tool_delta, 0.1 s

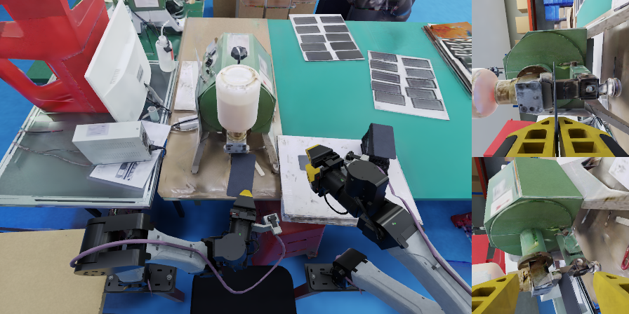R 214 564 367, -39 31 87, 21 95 -25, 57. L 44 642 298, 16 -3 99, -2 100 3, 2. Camera 868, 2 84 55, 100 -2 0

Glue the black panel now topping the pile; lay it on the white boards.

R500500500500500500499 L503505493500503500498
